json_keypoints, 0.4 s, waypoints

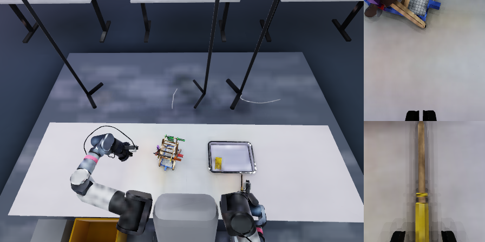R 159 -393 25, 50 -7 -86, -15 -99 0, 30. L 357 366 217, 1 -42 -91, -100 -1 0, 0. Camera -103 4 1400, 53 2 -85, 2 -100 -1
{"right": {"points": [98.9, -384.6, 129.1, 162.2, -369.0, 25.4, 154.8, -418.0, 25.3]}, "left": {"points": [356.5, 417.0, 325.6, 347.1, 366.2, 216.8, 367.1, 366.5, 216.8]}}

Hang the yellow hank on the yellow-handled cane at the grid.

{"right": {"points": [100.4, -384.2, 120.1, 163.5, -368.0, 16.2, 156.1, -417.6, 16.1]}, "left": {"points": [356.5, 416.9, 325.6, 347.2, 366.0, 216.8, 367.2, 366.3, 216.8]}}
